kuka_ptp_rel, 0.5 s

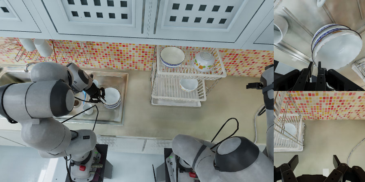R joints -16 -32 -34 -137 5 129 -51, 348 -655 394, 48 -1 -88, -1 -100 0, 88. L joints 13 -4 -9 -153 -38 129 -16, 352 237 115, -16 -48 -86, 77 -60 19, 17. Camera -156 -5 1109, 52 1 -85, 5 -100 2

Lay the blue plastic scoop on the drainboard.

R: GRIP(88.0)
L: PTP_REL {A1 0.20, A2 -0.16, A3 -0.23, A4 -0.18, A5 -0.40, A6 0.16, A7 0.18}
L: GRIP(29.0)
